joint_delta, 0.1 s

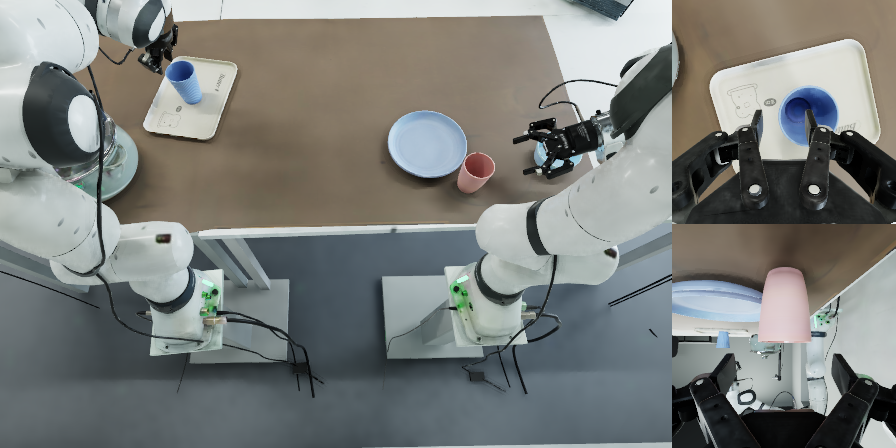R joints -23 -5 -25 -145 34 85 25, 272 -463 125, -7 90 -43, -100 -8 -1, 88. L joints 2 -6 -7 -128 21 133 -80, 559 448 171, 20 28 -94, 90 -43 6, 45. Camera -251 -1 930, 40 0 -92, -2 -100 0

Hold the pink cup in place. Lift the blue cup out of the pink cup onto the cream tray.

done
